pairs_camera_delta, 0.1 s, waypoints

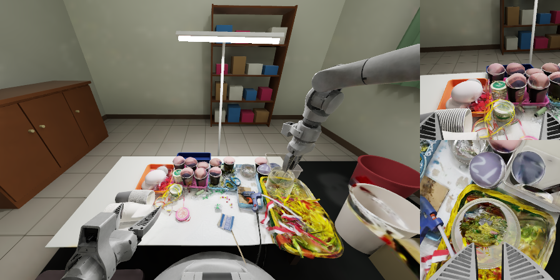R 368 132 678, -1 80 60, 92 -22 31, 31. L -234 230 488, 2 -16 99, 100 5 -1, 119. Base. Camera 673, 1 -86 -50

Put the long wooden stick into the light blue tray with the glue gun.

R: position x=-36 y=+13 z=-13 rotation rx=+0.5 ry=-0.1 rz=+0.2 grip=+1 | L: position x=+0 y=+0 z=+0 | base forward=+0 left=+0 turn_left=+0.0
